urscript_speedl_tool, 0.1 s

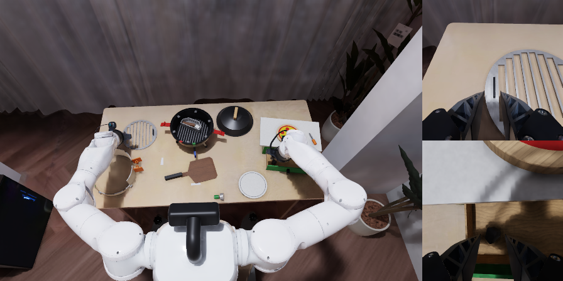R 315 1169 559, -9 97 21, 98 13 -15, 33. L -480 1167 703, -6 77 63, 100 0 10, 20. Camera 1224, -1 87 50, 100 1 0

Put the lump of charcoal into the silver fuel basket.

speedl(in_tool([0.004, 0.001, 0.028, 0.00, 0.00, 0.00]), a=5) # right
rq_move(153) # right
speedl(in_tool([0.000, 0.000, 0.000, 0.00, 0.00, 0.00]), a=5) # left
rq_move(195) # left
